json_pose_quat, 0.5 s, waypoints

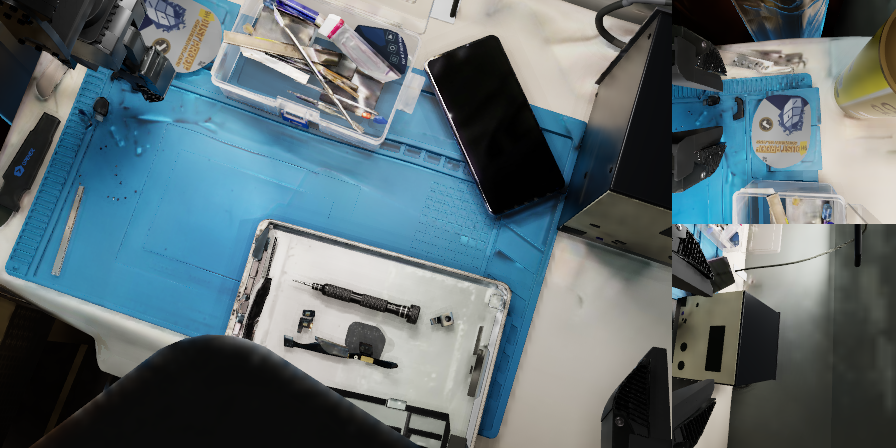R 268 -226 211, 95 14 -27, 15 -99 2, 82. L 365 296 47, 0 6 -100, -8 -100 -6, 38. Camera 154 16 838, 17 6 -98, 31 -95 0
{"right": {"position": [0.268, -0.226, 0.211], "rotation": [0.039, -0.795, -0.067, -0.602], "gripper": 0.082}, "left": {"position": [0.365, 0.296, 0.047], "rotation": [0.028, -0.999, 0.038, 0.001], "gripper": 0.038}}

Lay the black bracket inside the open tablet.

{"left": {"position": [0.371, 0.306, 0.039], "rotation": [0.029, -0.999, 0.018, 0.002], "gripper": 0.040}}
